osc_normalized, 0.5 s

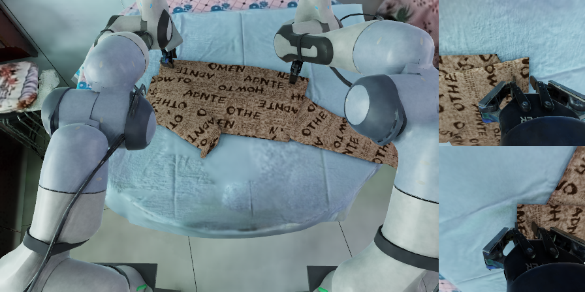R 722 -231 25, -1 0 -100, -95 30 1, 42. L 804 224 27, 13 -2 -99, 98 -15 13, 43. Camera -5 -4 933, 44 4 -90, 2 -100 -4

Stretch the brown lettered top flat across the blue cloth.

[-0.068, -0.020, 0.040, 0.003, 0.016, 0.003, 0.05, -0.058, -0.018, 0.056, 0.003, 0.030, -0.030, 0.04]
